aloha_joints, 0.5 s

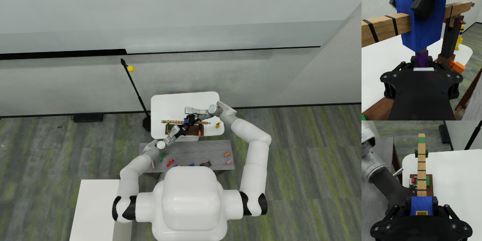R joints 76 23 -110 -53 58 -1 43, 511 -19 191, 6 70 -71, 100 -8 1, 30. L joints -33 13 78 -37 -45 -33 -11, 506 -25 98, 64 -72 -26, -75 -66 -1, 22. Camera 37 14 1368, 38 0 -93, -4 -100 -2
[-0.571, 0.228, 1.355, -0.646, -0.788, -0.574, -0.186, 0.31, 1.319, 0.398, -1.925, -0.930, 1.013, -0.017, 0.759, 0.43]

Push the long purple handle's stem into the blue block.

[-0.576, 0.299, 1.360, -0.788, -0.775, -0.514, -0.140, 0.00, 1.319, 0.398, -1.925, -0.930, 1.013, -0.017, 0.758, 0.00]
